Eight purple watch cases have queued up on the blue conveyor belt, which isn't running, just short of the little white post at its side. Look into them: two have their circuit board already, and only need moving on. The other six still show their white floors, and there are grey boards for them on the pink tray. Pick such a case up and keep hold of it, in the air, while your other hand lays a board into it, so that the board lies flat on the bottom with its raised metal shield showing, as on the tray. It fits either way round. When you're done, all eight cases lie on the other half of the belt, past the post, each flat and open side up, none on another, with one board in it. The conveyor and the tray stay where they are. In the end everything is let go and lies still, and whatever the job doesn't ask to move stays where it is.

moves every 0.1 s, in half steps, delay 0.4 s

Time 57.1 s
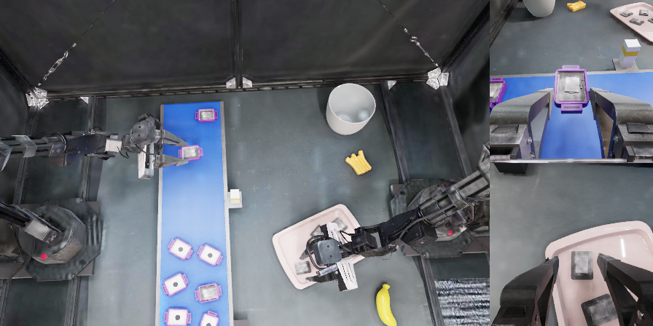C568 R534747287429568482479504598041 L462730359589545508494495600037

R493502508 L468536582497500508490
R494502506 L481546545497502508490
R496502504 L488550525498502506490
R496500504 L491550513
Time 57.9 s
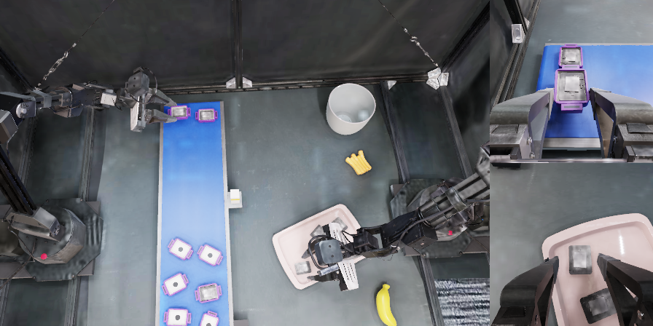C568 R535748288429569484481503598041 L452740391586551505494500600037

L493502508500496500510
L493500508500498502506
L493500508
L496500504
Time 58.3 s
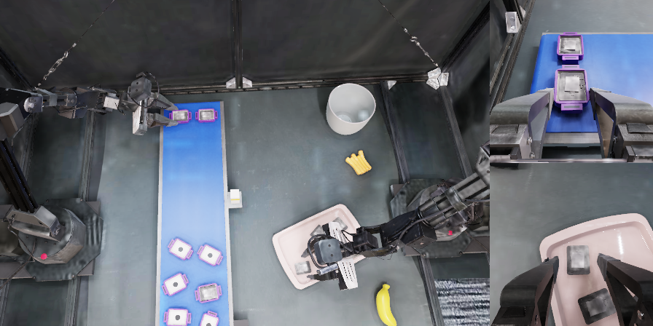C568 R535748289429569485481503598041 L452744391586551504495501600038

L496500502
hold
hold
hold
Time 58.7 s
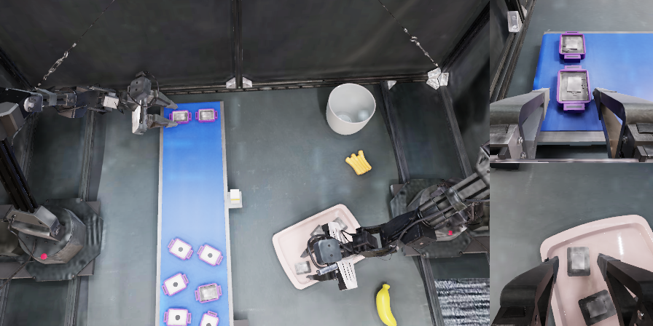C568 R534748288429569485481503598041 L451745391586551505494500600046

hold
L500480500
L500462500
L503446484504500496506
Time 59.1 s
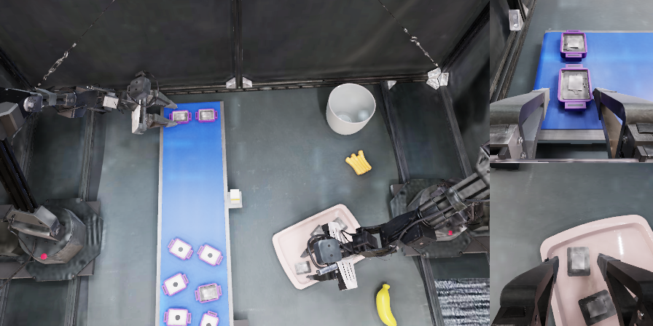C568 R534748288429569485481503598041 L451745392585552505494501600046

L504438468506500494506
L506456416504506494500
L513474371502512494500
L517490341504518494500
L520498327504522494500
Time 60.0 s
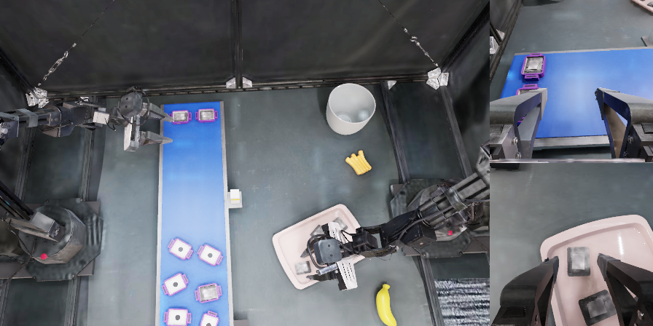C568 R534748288429569484481503598041 L452734371587548503499496600052

L510508324498532502500
L508510324496536504500
L505522336493540510500
L503532350491542513500
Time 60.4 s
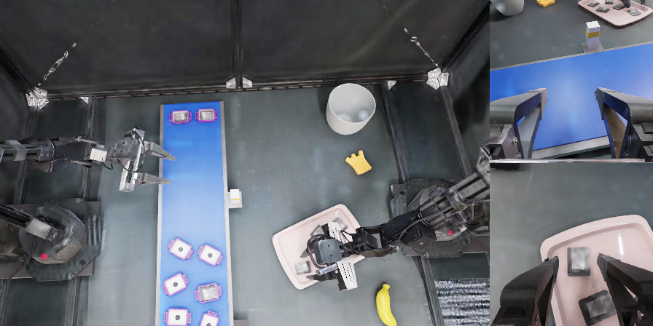C568 R534748288429569484481503598041 L454733342589545492513492599052

L498538388491534515500
L494540417491526515500
L491530455493514512500
L494518477495506508500
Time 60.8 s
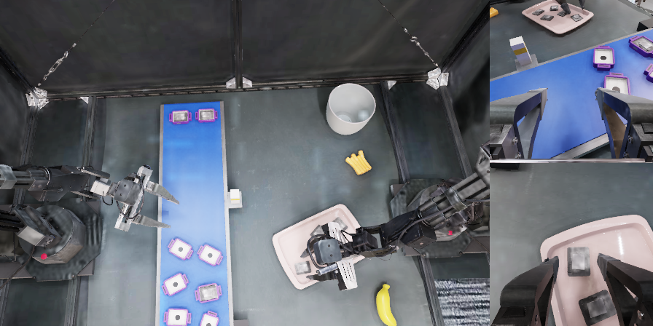C568 R534748288429569484481503598041 L457734314584547473534493594052

L495512488498504504500
L495510490
L495510488
L495510490
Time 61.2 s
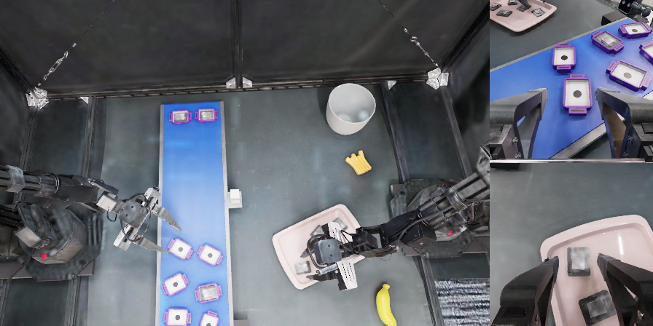C568 R534748288429569484481503598041 L457738302577550461546499589052

L497506490
L496504494
L498502496
hold
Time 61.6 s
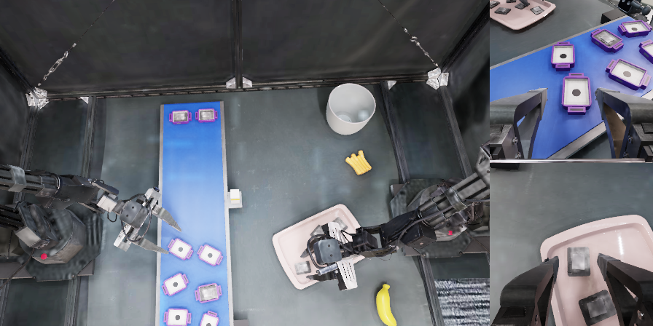C568 R534748288429569484481503598041 L457738302576551460546499589052

hold
hold
hold
R502516500 L502510498
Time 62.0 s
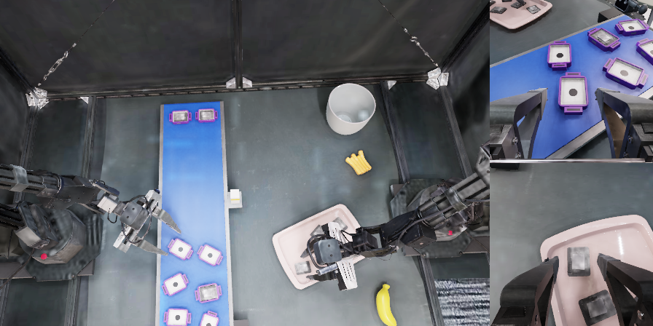C568 R534748288429569484481503598041 L456739301576551459548500588052

R502530500 L506522494
R502530502 L509528493
R506522502 L511530491
R508514505 L508522495
R508510505 L506512498
R510508505 L504504502
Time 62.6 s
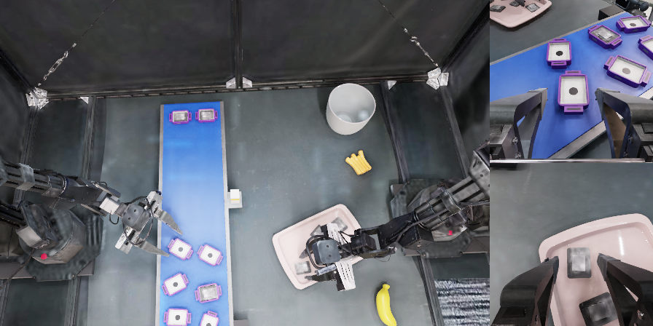C568 R533750288429568485482503598041 L457741300576551459548499588052

R510508505 L502504502
R510508505
R506504502
R504502502 L500504502
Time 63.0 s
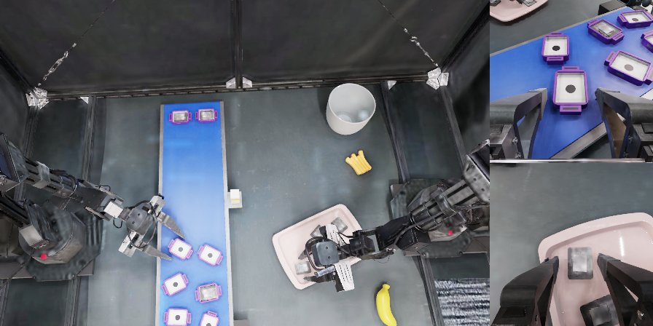C568 R533752288428568484481503598041 L458745299576551459547501588052

R504504502
R504502500500500500481 L500502502502500502476
R504502502500500498481 L502502502502500502476
R502502500500500498489 L502502504502498502486
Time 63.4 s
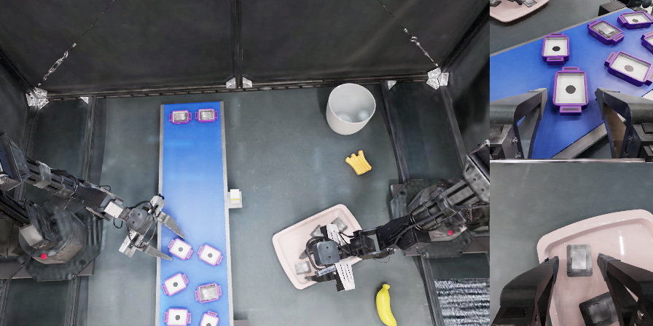C568 R534752288429568484481503598041 L458745299576550459547501588052

R502502500500500498495 L502502506502496502492
R500502500500500500495 L501502508500496502492
R500502500500500500495 L501502508500496502492
R500502500500500500505 L500502506
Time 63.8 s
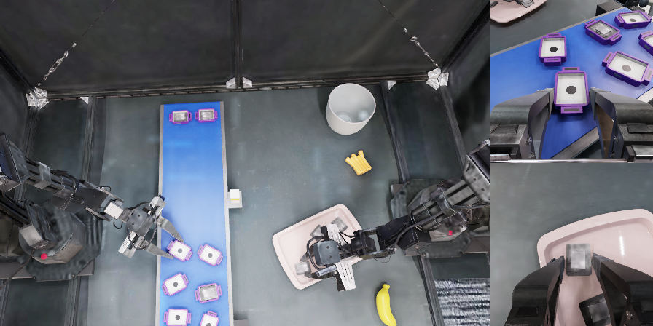C568 R534752288429568484481503598028 L458745298575551458549500587037

L500502506
R502492500502502498500 L500500506498504506490
R500482500 L500498504495512510490
R498464500498500500500 L500480504500504504490
R494446494494498504500 L500460504504492496490
R488418493485494507500 L506436504505480490490
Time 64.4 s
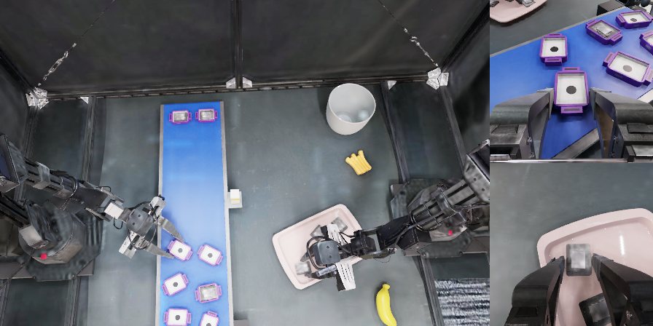C568 R534752289429569485482502598028 L458745298575551458549501587037

R488400495479494509500 L508426501503472488490
R480386501482498501500 L553432510499462492490
R474378500484502495500 L595444525496454498490
R462406503493508491500 L602462525494462502490
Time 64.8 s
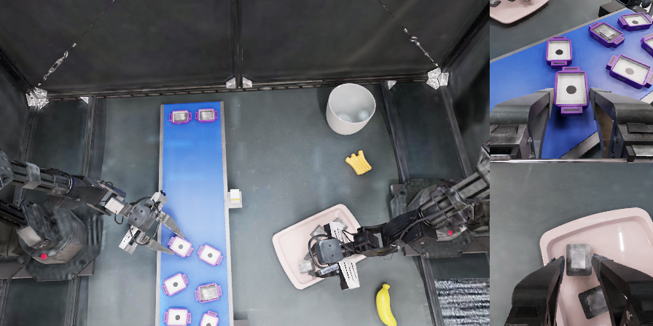C568 R536748288431570483480504598028 L459741300575553460547500588037

R455436511504512496500 L565476515494478500490
R434448519514516497500 L557484518494484500490
R414460522518522499500 L541486511496492498490
R402470525520528501500 L528486502
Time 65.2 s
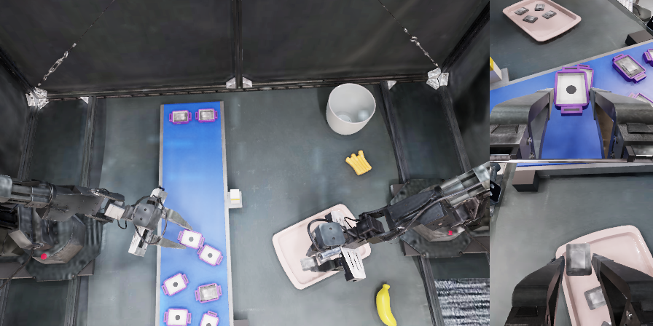C568 R534730289435571475484520597028 L470731303583552480524499597037

R390476528521530512500 L514486499
R380476528521530517500 L510488497
R366474529517520521500 L510488497
R360474530513510519500 L510486497
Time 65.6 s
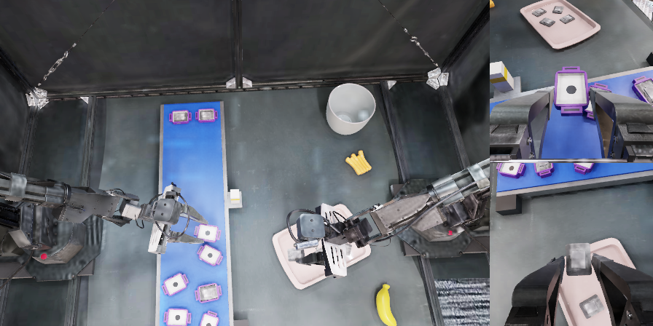C568 R525727293436576489499514599028 L476731306583554485518501598037

R379476532507504515500 L508488497
R402476527501502510500 L504492498
R441474510499500508500 L502494498
R466470500497500508500 L502496498
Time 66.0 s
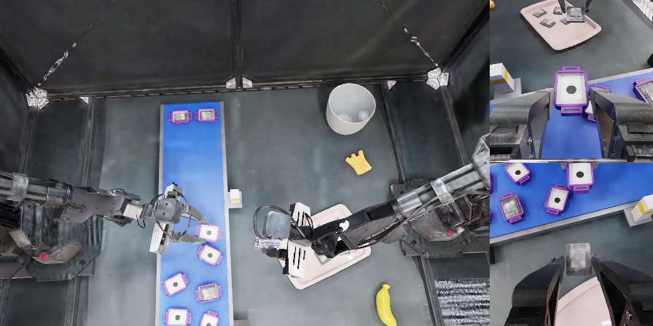C568 R506727299432573509516503599028 L477730306583553485517501598037

R480470495497498508500
R484472495497498508500
R484472497499498508500
R484472497499498508500
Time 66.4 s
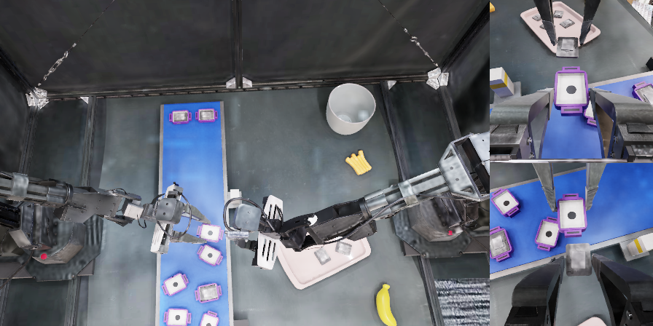C568 R493727304431571512519501598028 L477730306584552484518501598037

R488478497500498506500
R492482499
R496486500
R498488500
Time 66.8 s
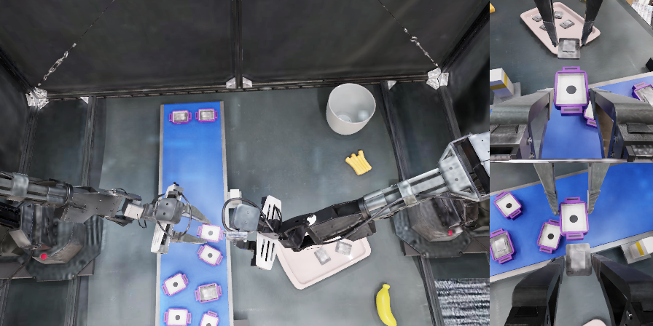C568 R492726303430570512518502598028 L478729305584552484518501598037

R500494500
hold
hold
hold
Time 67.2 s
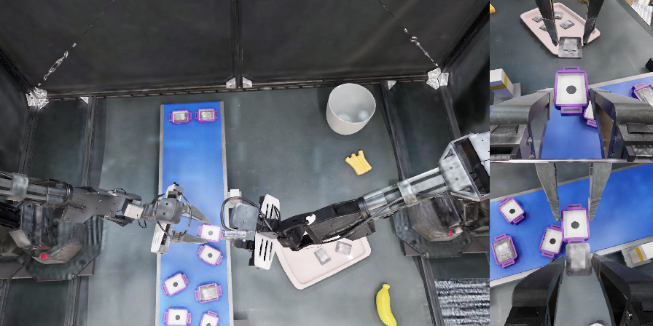C568 R491724303429569511518502598028 L478729305584552484518501598037

hold
hold
R482504503
R464506505
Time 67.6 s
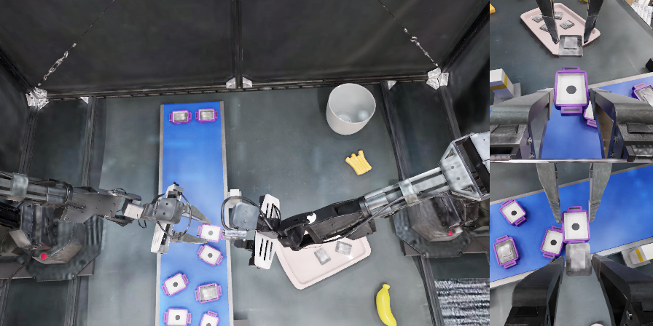C568 R491724303428569511518503598028 L478729305584552484518501598037

R447512508
R443518510500498498500
R451526509
R460530505
R476524500
R490514497
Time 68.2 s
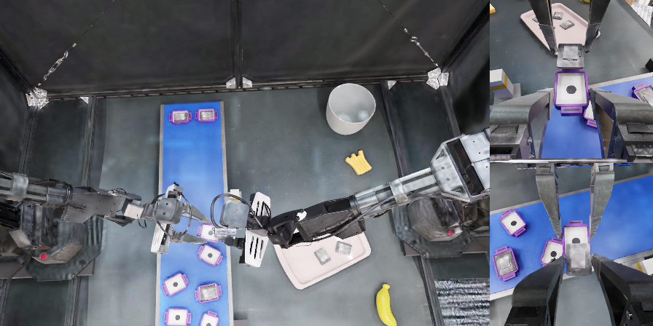C568 R485723304428568511517502599028 L478729305584552484518501598037

R496510498
R498510498
R498512498
R498510498
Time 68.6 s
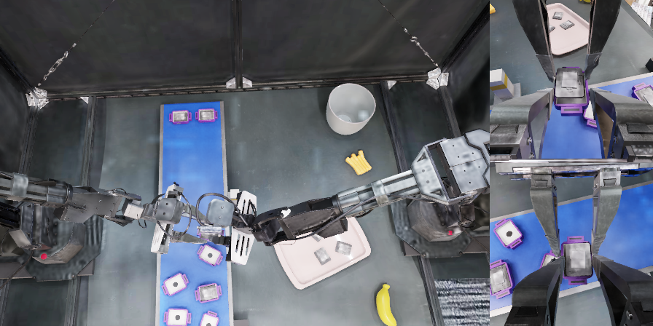C568 R479726305428568511516502599028 L478729305584552484518501598037

R498506498
R500504498
hold
hold
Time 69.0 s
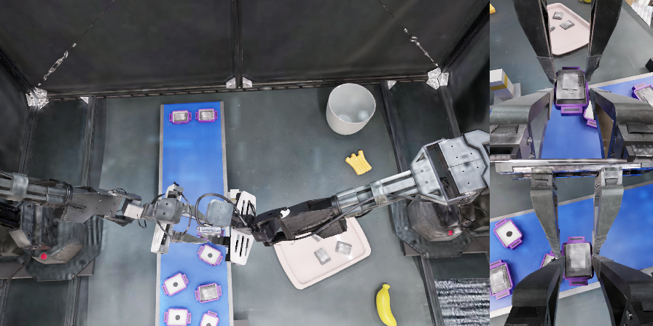C568 R479726305428568510516502599028 L478729305584552484518501598037

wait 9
R500500500500500500514
R500500500500500500506
hold
hold
hold
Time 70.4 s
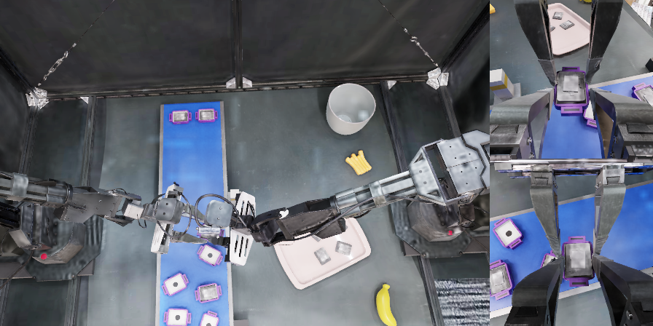C568 R478727305428569510516502599030 L478729305584552484518501598037

hold
hold
hold
hold
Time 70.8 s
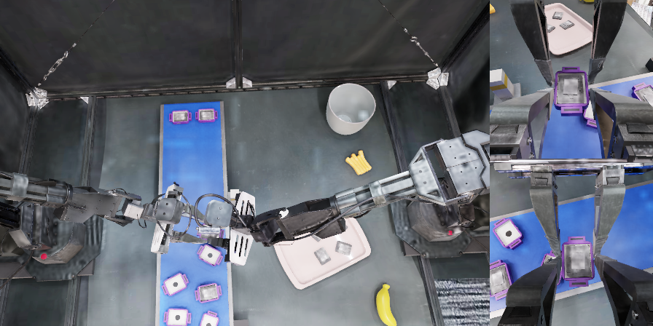C568 R478727305428569510516502599034 L478729305584552484518501598037

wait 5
R522488496
R547474493
R591484488496500496507 L496500528502494496490
R623494485494502494507 L492502556504490496490
R641516486495504492505 L487508605504482496490
R647532488497504492500 L480514637504476496490
R649542490501506490500 L475518655502476498490
R649546492503508490500 L475518657500478500490
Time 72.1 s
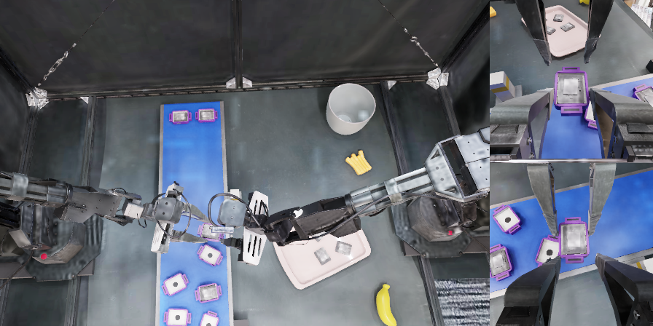C568 R489726305430570511517502598038 L478728307585550485517500599037

R649548494506510494500 L481514657498482500490
R649548496508512497500 L481512655498486502490
R649550496510510503500 L481512657498488502490
R646550500510508507500 L479512657498490504490
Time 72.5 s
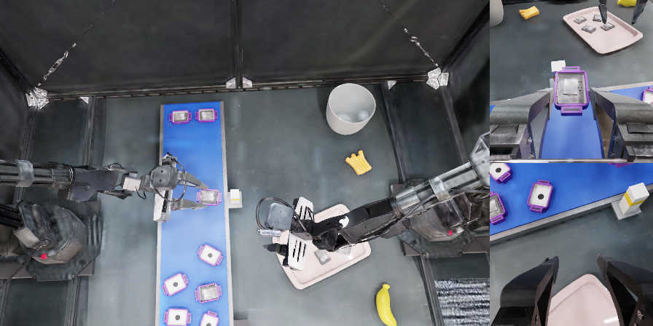C568 R514731303434574512523505597041 L476729330588548498504496600037

R630548501509502511500 L483522635498492504490
R614548504509498513500 L486534611498496506490
R582540508507496509500 L491548568496500506490
R557532510508494505500 L493554538496502506490
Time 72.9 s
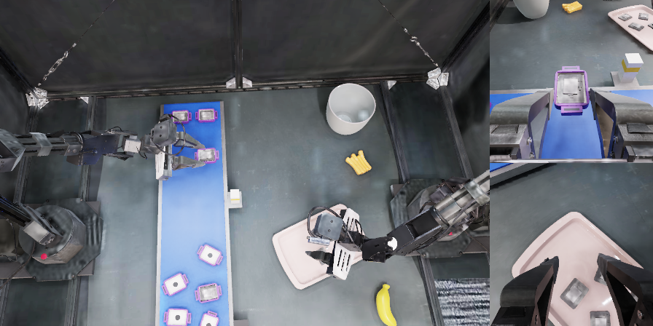C568 R540739301436574519532504595041 L473731358588548505495498600037

R531520516508498503500 L495552516
R515512513508498501500 L495550508
R507508513506500500500 L497530508
R505508514 L497512508
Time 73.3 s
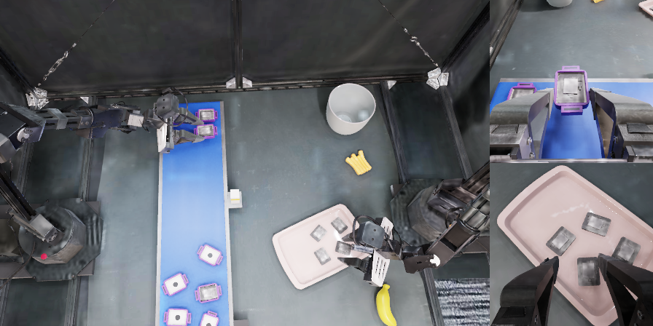C568 R557746299431569520533506594041 L471737375586550506493500600037

R505508512 L495502508500498500514
R505508512506500498500 L495500508500498500510
R505506510 L496500506500498500505
R504502506 L495502508
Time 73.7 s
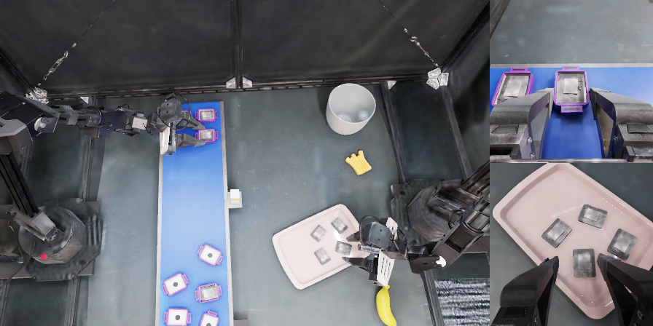C568 R560747299430568520532506595041 L471744375586552504495501600037

L496502506
L498502502
hold
hold
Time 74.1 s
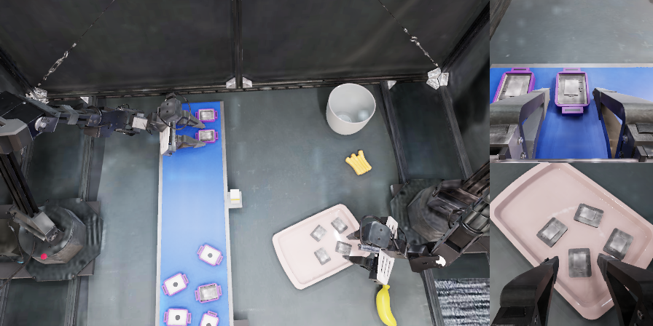C568 R560748301430568521532504595041 L471744376586551504495501600046

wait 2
L500484500
L500466500
L501448492502500498507
L501438486506500496507
L504450442504506496500
